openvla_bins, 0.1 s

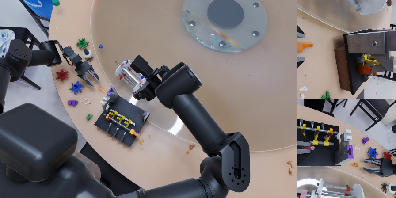R -49 -17 777, -58 24 78, 45 -70 55, 6. L -306 -95 1037, 59 75 28, -73 65 -22, 32. Camera 1010, 0 -30 -95

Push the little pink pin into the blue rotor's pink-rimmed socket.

126 125 128 128 126 127 0 128 128 128 128 128 128 77
